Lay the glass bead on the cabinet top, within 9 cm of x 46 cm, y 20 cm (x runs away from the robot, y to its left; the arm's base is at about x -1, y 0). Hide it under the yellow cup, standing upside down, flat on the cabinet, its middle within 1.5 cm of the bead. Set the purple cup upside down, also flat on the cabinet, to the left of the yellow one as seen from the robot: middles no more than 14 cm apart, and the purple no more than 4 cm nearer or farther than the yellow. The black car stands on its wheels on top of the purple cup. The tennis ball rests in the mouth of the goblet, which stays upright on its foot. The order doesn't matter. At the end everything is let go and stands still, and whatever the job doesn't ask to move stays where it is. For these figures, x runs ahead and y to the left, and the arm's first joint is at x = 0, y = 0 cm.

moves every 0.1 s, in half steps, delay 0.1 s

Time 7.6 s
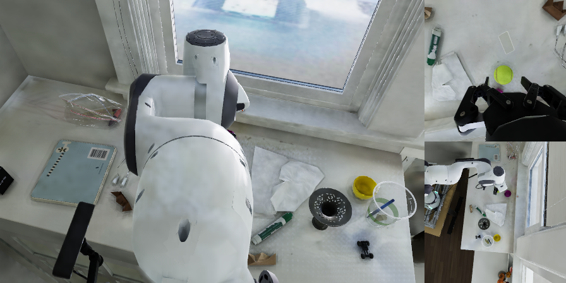C553 R497677371499600497410500543088e495576257

R501560506506500497500
R503542506506500497500
R505528505507500495500
R505516505507500495500
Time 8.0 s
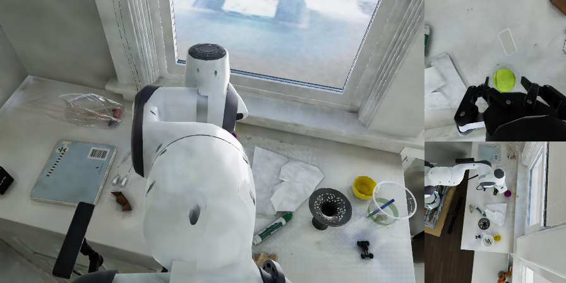C553 R497684371497600497410499543088e496578259

R507510505507500495500
R507510505507500495460
R507510505507500493460
R507510503507500493460
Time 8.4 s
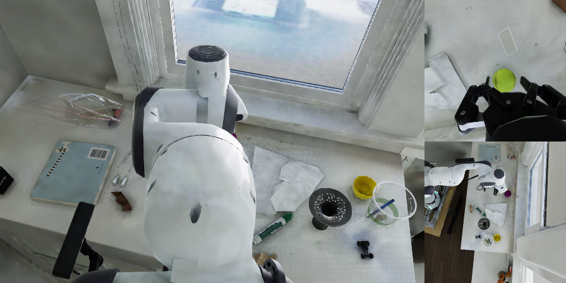C553 R497684371497600498410498543074e496578259

R506510501505500493460
R504506499503502495460
R504504497501502496460
R513472492502504498460
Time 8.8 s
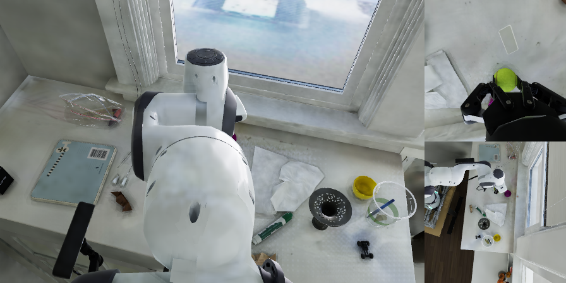C553 R497685372499600500409499542056e496577259

R520442489502502498460
R552412469
R577392451
R595382434
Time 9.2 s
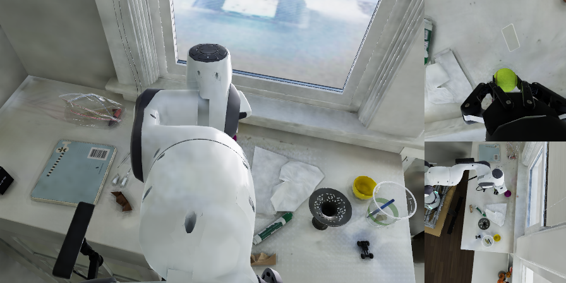C553 R503678371502600502410501544056e495576255

R601380423495498505490
R589404425495498507490
R576428431495498507490
R565448437495496509490
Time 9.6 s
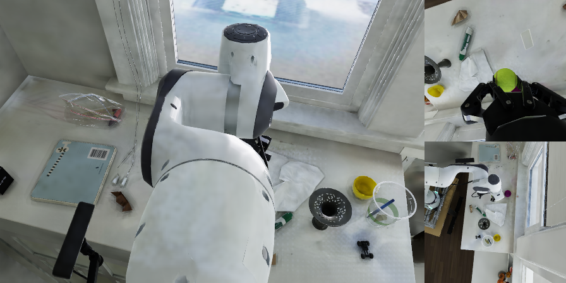C553 R520662362504600502411502545056e494572246

R539468451495496509490
R541480453495496509490
R546488450495496509490
R560490444495496509490
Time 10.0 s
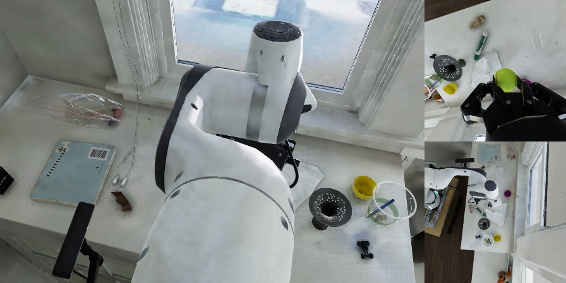C553 R530660356504600501411503545056e494571242

R547490452497496509490
R548488449498496511490
R550488449500496510490
R558488446499496508490
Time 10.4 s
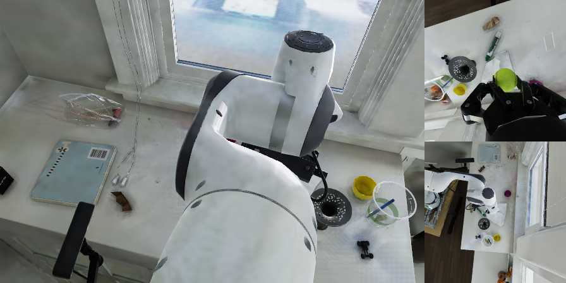C553 R540660350504600500411503545056e494571240

R544488456499496508490
R546488458499496508490
R550490457499494508490
R557490454499494508490
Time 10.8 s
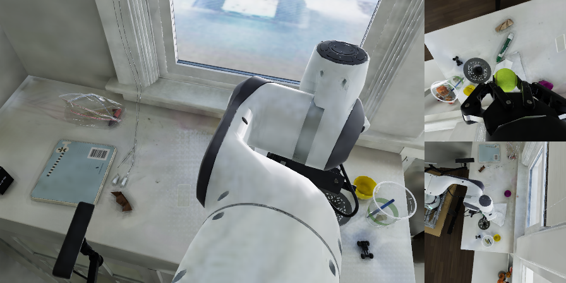C553 R550660344504600500411503545056e495570238

R546490460499496508490
R541488463501496508490
R532488470501496508490
R526488473501496508490
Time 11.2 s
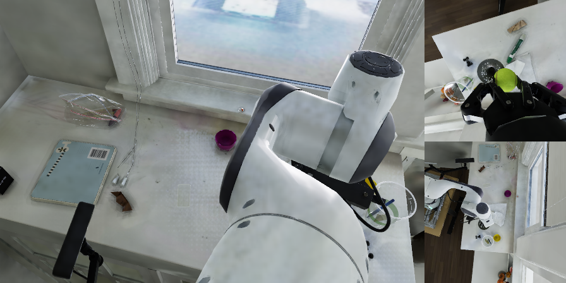C553 R560660338503600499411503545056e496570237

R523488478501496508490
R517490481501496508490
R512490486501496508490
R506492489501496508490
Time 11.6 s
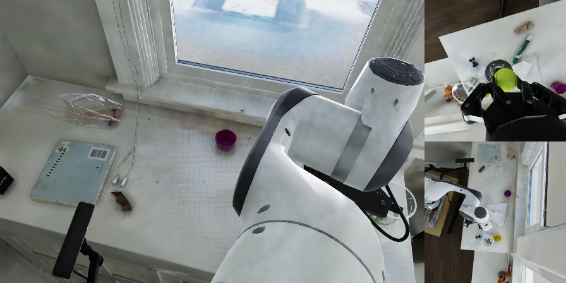C553 R565660335503600499411503545056e497570237

R505496491501496508490
R503500491501496508490
R505504493501496508490
R503504495501496508490
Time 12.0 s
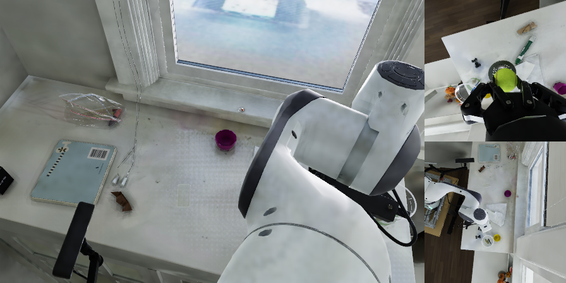C553 R566660333503600499411503545056e497570237

R500500500503496508490
R499498504503496508490
R497496507503496508490
R495496507503496508490
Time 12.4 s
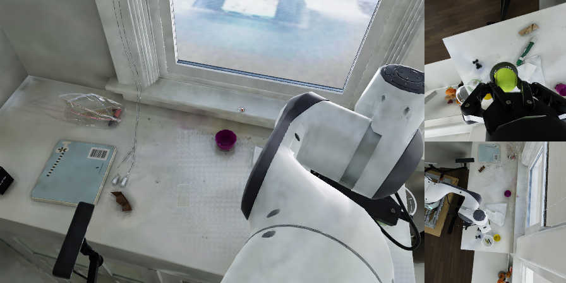C553 R567661332502600499411503545056e497570237

R495496507503496508490
R497496507503496506490
R499496504
R499496504
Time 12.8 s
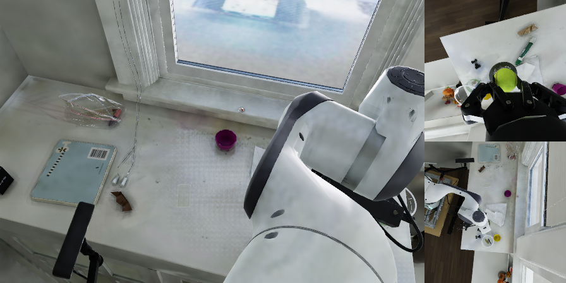C553 R566661333500600500410500543056e497570237

R499496506
R499496504
hold
hold
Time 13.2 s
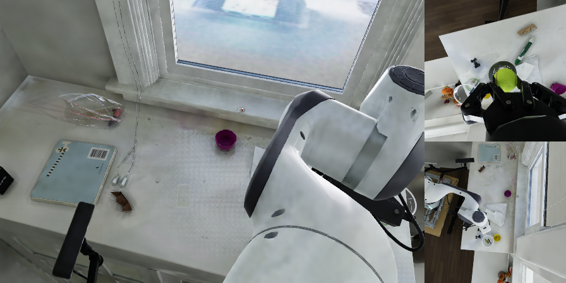C553 R566660333500600501410500543056e497570237

hold
hold
hold
hold
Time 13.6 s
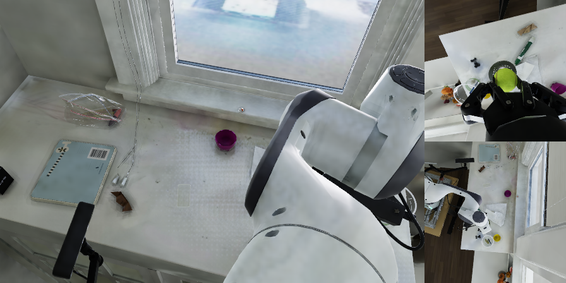C553 R566661333500600500410500543056e497571237

hold
hold
hold
hold
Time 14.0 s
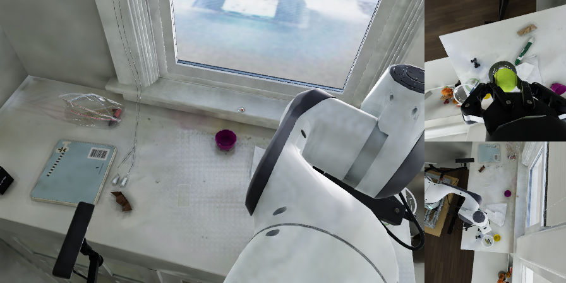C553 R566661333499600500410499543056e498571238

R500516500
R502532502
R502542502
R502546502
R505536503
R505524503
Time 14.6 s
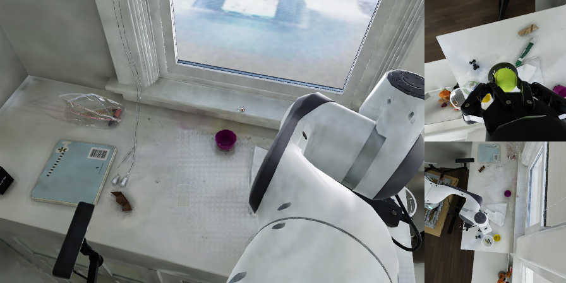C553 R566666333498600498410499543056e499571239

R505514503505500495490
R502508502505500495490
R502508502505500495525
R500506498503500495525
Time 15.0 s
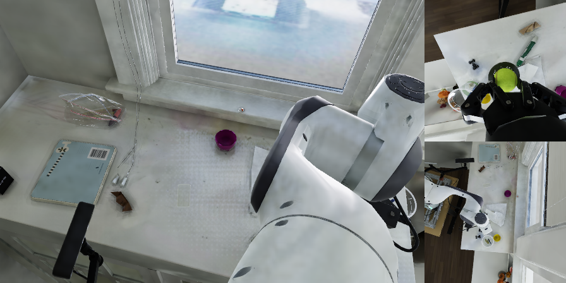C553 R567666334499600499410499543056e499571239

R499504496502500498525
R497502494502500498517
R497466496500500498507
R496430499
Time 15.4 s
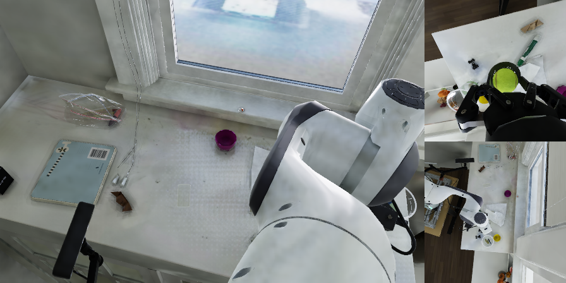C553 R567666334500600501410500543080e498571238

R486394516
R477368530498502500500
R462390555498502502494
R453424571498504502494
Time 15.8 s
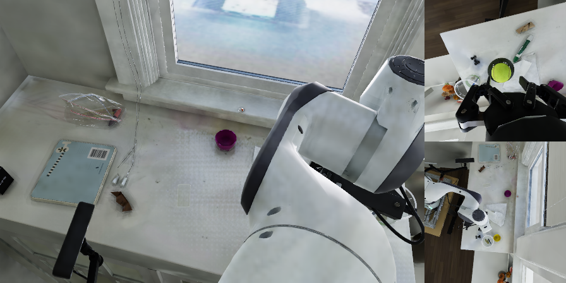C553 R565652337502600503409500542078e496570237

R447460582497504505495
R446486588495504505494
R450498591493504505494
R453502595493504505494
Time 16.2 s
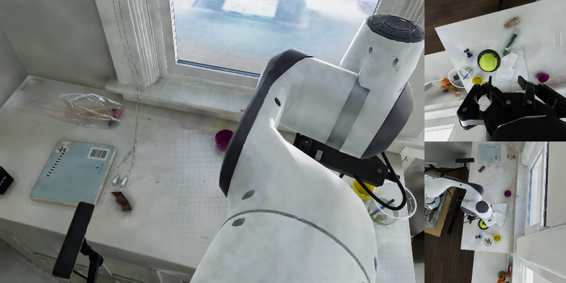C553 R556647348502600506409500542067e496571239

R471502570493504505500
R471500570492506503500
R469498572492506503500
R461496583492506501500
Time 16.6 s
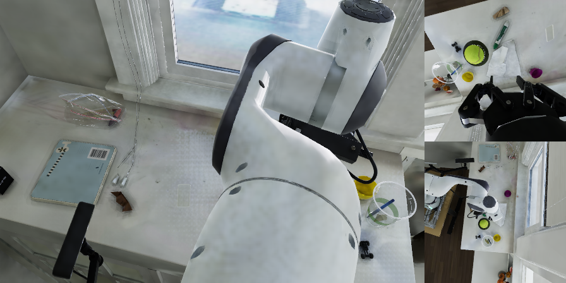C553 R550647359501600506410498543067e499573245

R470496566492504501500
R471500570492504499500
R471502572492504499500
R465502583492504499500
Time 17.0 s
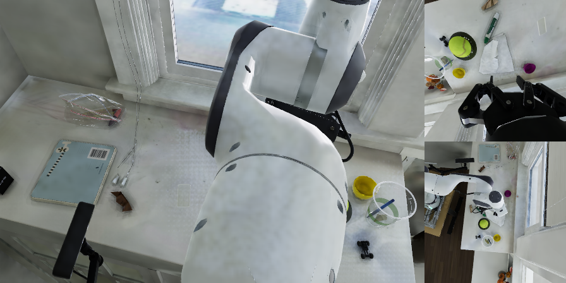C553 R544647368500600507410497543067e501575251

R474502565492504499500
R473510569492504499500
R473518571492506499500
R467522580494506499500
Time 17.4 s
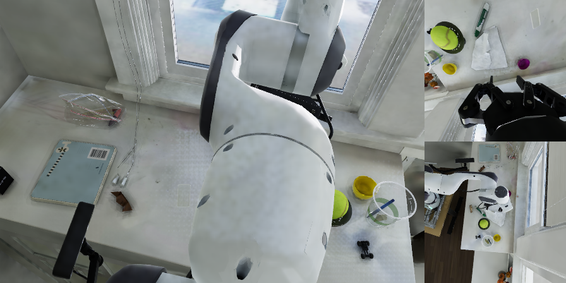C553 R538648378500600508410496543067e502578258

R474520565491504497500
R474528565491504497500
R475536567493504497500
R470544574493506497500
